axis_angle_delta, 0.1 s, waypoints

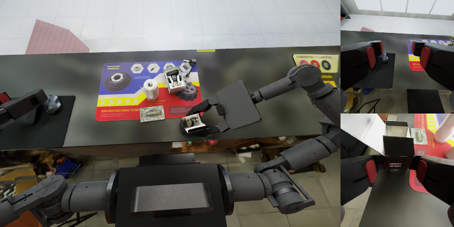R 350 -130 45, -12 71 -70, 99 17 0, 61. L 415 501 273, 80 -1 -60, -1 -100 0, 106. Base. Camera 165 6 704, 36 -4 -93, -5 -100 2

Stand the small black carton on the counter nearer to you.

right rotation: -0.39 0.50 0.77 0.5; gripper: 9.7
left position: 0.0 0.0 0.0; rotation: 0.82 0.37 0.44 0.1
